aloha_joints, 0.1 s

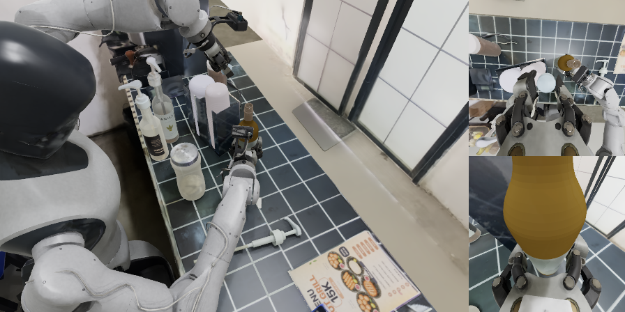R joints -28 -66 36 -85 -33 -14 24, 565 77 121, 49 85 -17, 87 -50 0, 79. L joints 100 84 -115 -68 -77 24 -67, 523 155 372, 48 3 -88, 8 -100 1, 33. Camera 261 -528 852, 25 59 -77, 92 -39 -1
[1.751, 1.469, -2.002, -1.187, -1.335, 0.420, -1.164, 0.28, -0.489, -1.148, 0.622, -1.477, -0.574, -0.244, 0.426, 0.66]

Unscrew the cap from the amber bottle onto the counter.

[1.693, 1.385, -1.972, -1.258, -1.302, 0.352, -1.169, 0.00, -0.489, -1.148, 0.622, -1.477, -0.574, -0.244, 0.426, 0.32]
